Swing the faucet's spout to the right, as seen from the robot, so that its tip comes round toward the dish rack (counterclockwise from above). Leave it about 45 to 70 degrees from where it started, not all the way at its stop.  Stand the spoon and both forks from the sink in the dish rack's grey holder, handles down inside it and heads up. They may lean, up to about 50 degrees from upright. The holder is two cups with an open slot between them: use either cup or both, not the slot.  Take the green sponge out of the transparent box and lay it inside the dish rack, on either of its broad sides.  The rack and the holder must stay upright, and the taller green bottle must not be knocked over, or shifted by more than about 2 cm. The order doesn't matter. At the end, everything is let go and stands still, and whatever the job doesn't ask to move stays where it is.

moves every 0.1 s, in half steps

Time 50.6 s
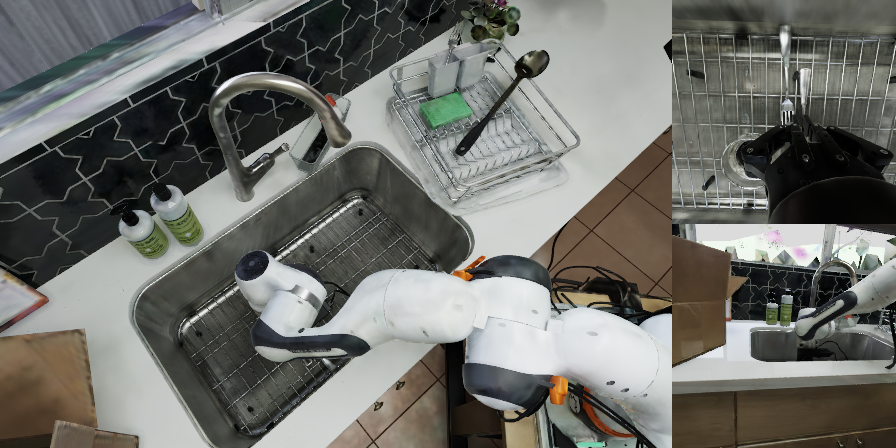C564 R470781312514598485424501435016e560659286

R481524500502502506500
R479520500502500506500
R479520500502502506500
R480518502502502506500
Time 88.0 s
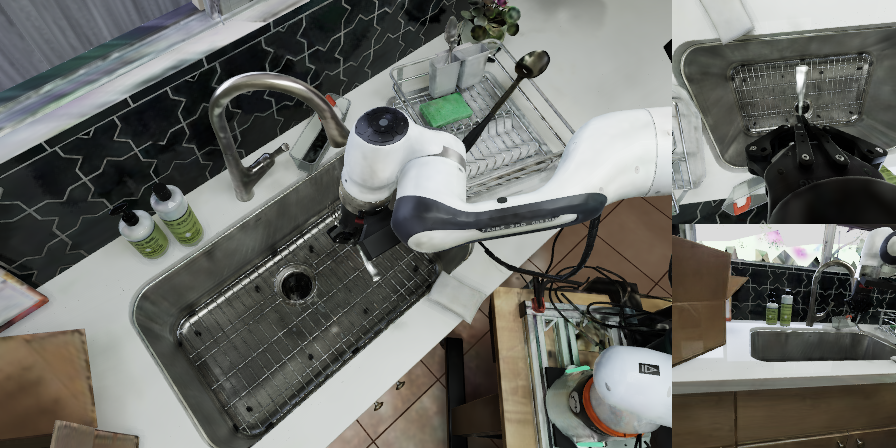C564 R510699342494600500416495446004e629617312

R634374571534528500496
R631380568530530501496
R624388574528528504496
R616390583529526505496
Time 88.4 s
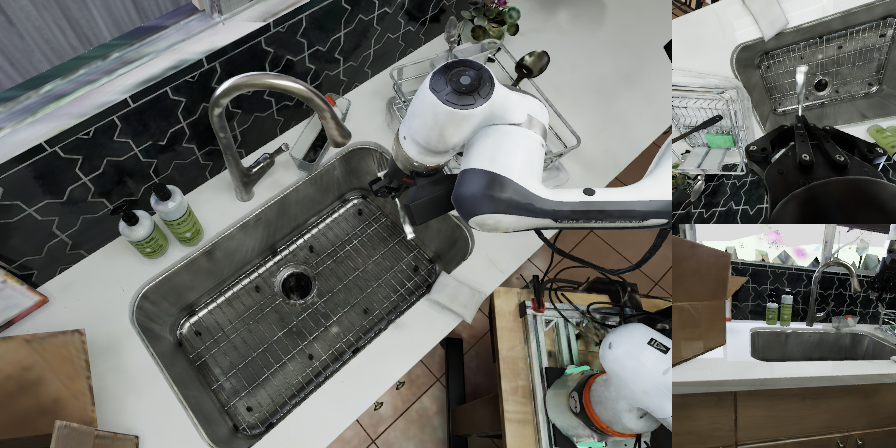C564 R527676357492598520409501459004e645610300

R609400598528524508496e588504474
R602412608528522510496
R592434630530520509496
R580452647532518509496
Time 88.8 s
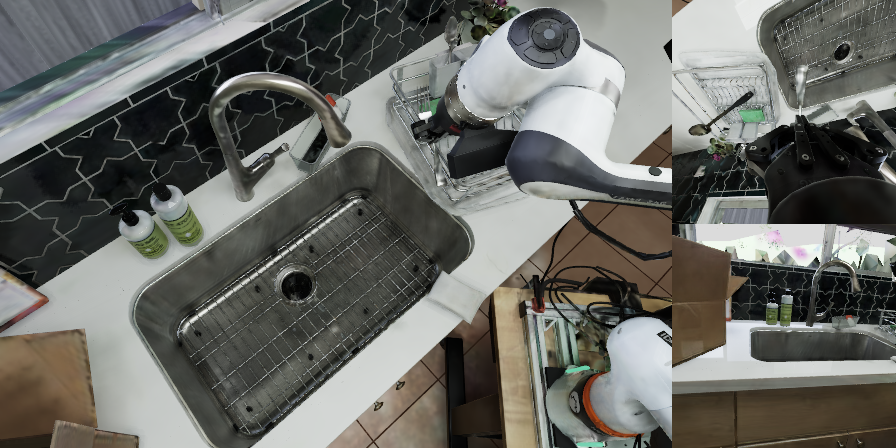C564 R542660374490593536405502470004e655611296

R562480663534514508496
R547500674535512506496
R537516683535510504496e448484494
R533522689536512501496e420478494
